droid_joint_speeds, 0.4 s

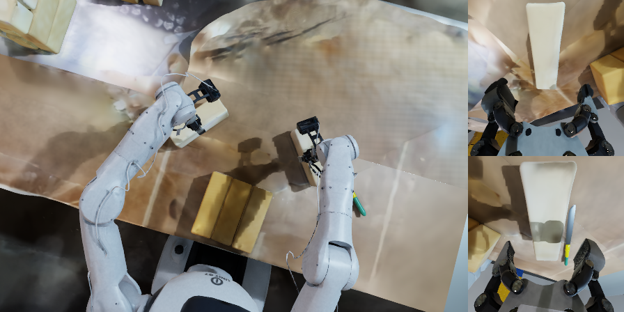R joints -149 88 98 -45 67 -27 61, 581 -216 127, 6 5 -100, 60 -80 0, 120. L joints -21 -66 22 -49 -20 -18 -80, 573 233 189, 6 -4 -100, -63 -78 0, 120. Camera 412 31 1331, 6 2 -100, 28 -96 0

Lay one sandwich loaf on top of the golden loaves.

[-0.14, 0.01, -0.01, 0.08, -0.02, 0.01, -0.06, 0.18, 0.00, 0.00, 0.00, 0.00, 0.00, 0.00, 0.00, 0.00]
